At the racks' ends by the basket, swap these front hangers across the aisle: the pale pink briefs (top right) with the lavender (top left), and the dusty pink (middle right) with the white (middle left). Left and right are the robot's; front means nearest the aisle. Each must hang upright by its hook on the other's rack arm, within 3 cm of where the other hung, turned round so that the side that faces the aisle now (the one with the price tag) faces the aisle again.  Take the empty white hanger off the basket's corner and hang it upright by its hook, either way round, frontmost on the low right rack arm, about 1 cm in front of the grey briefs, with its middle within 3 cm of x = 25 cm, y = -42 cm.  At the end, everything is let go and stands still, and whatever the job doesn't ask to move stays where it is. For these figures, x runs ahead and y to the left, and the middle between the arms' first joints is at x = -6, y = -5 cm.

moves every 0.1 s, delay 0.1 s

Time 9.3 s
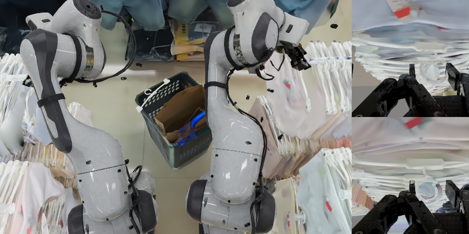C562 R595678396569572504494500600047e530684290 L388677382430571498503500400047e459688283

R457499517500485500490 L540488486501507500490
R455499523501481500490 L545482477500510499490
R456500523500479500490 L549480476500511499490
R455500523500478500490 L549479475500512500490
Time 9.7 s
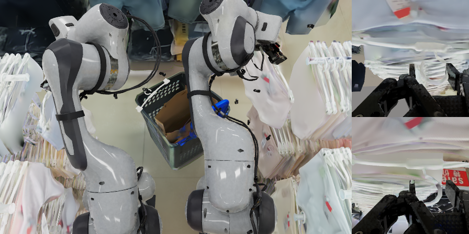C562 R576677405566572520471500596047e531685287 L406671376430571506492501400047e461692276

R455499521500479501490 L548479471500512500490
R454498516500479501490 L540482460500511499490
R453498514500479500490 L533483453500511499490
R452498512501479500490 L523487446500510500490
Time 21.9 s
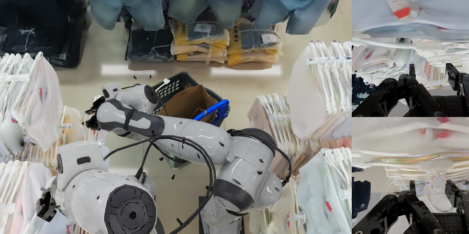C562 R413750391422561513484500401046e544680309 L430656299439572534453501412047e460715252

R551470525500520500490
R549470522500520499490
R551470518500520499490
R554471514500520499490
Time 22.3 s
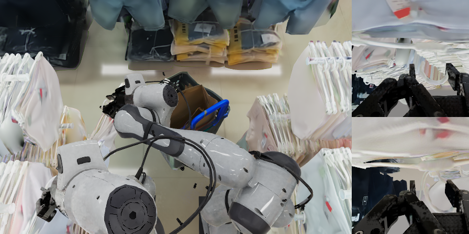C562 R434737401429561535455499411046e553683292 L430656299439572534453501412047e459715252

R557471507500519499490 L503497509500503500490
R557472503500518499490 L505495518500506500490
R558473497500518500490 L510490533499509500490
R558474494499517500490 L513488542499510500490
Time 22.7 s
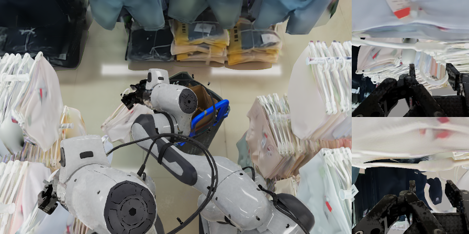C562 R458724403441561554432500426046e554694269 L432654306441571538445500416047e458713253

R558476489499516499490 L518485552500513500490
R558475487500515499490 L521485555500515500490
R559476484500514500490 L524485556500516499490
R559478481500514500490 L525486556500516499490
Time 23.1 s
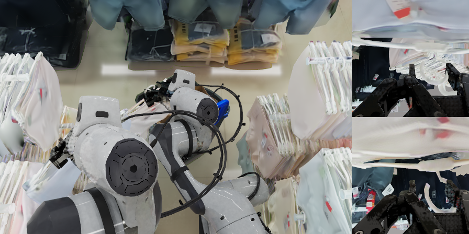C562 R479715399453561564419500441046e551709252 L440649326449571548431499428047e456706258

R557478479500513500490 L528486555500517499490
R556478478500513500490 L529487553500518500490
R555477474499512500490 L531488551500518500490
R553475471499512500490 L533490551500518500490
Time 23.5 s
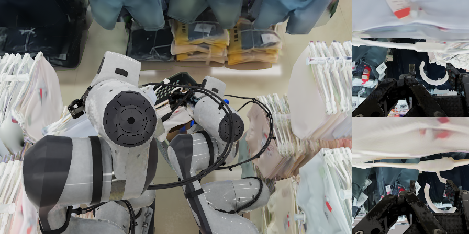C562 R503706391467561572409500458046e546725241 L452643350464572560414500449047e452699265

R549472467500512500490 L538492549500519500490
R546472465500511500490 L540493547500519500490
R542470462499510500490 L543495543500519499490
R540468460499510500490 L545496540499520500490
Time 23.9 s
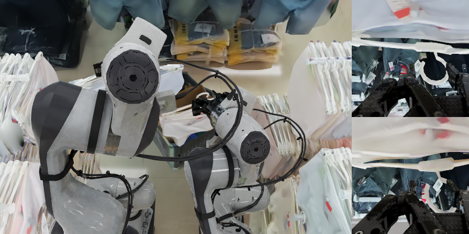C562 R523694377480561577403500474046e541735237 L469641371483572568403500475047e448692273

R535466456500510500490 L549499535500520500490
R531467454500509500490 L551501532500520500490
R526466452500508500490 L555505524500520500490
R523465452499508501490 L556507521500519500490
